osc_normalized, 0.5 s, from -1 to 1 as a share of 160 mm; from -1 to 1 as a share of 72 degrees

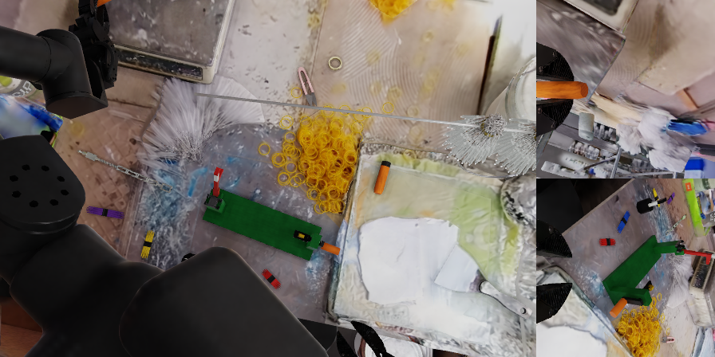R 152 -194 110, 17 80 -58, 98 -21 0, 28. L 305 652 172, 55 68 -48, 13 50 86, 20. Camera 144 18 1229, 12 11 -99, 67 -74 0

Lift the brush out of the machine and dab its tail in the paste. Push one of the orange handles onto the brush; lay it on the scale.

[0.000, -0.005, -0.002, 0.000, 0.000, 0.000, 0.43, -0.007, 0.003, -0.091, 0.000, 0.000, 0.000, 1.00]
